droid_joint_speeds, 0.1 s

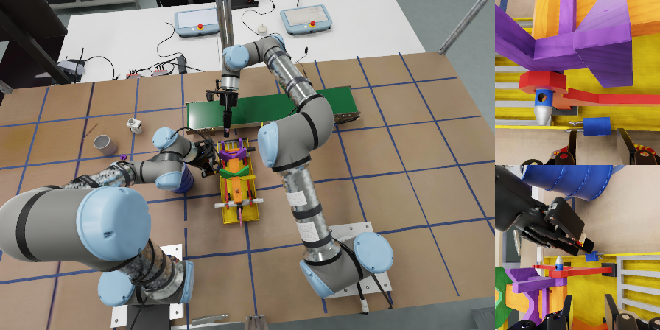R joints 106 -31 36 -44 -66 -80, 528 33 128, -79 18 -59, 60 2 -80, 32. L joints -96 -102 -132 -32 67 81, 415 96 56, 3 -43 -90, -100 -6 0, 40. Camera -36 -11 1019, 42 -3 -91, -11 -99 -2

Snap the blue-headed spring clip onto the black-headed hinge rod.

[0.00, 0.00, 0.00, 0.00, 0.00, 0.00, 0.63, -0.01, -0.03, 0.00, 0.03, 0.00, -0.01, 0.54]
